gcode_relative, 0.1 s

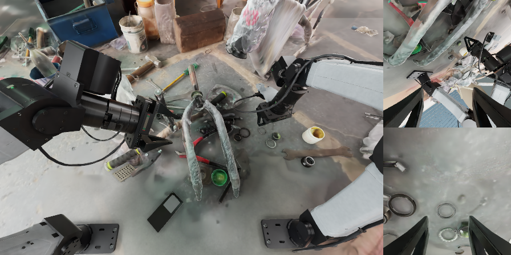R 354 -289 51, 2 0 -100, 27 -96 0, 51. L 232 44 224, 9 -78 -62, 74 -36 56, 60. Camera 56 0 551, 48 -2 -88, -2 -100 1

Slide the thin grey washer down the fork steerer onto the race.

T1 G91 G1 X-1.0 Y-0.3 Z-3.6 A0.1 B0.1 C0.6 S50.7
T2 G91 G1 X0.0 Y0.0 Z0.0 A0.0 B0.0 C0.0 S60.4
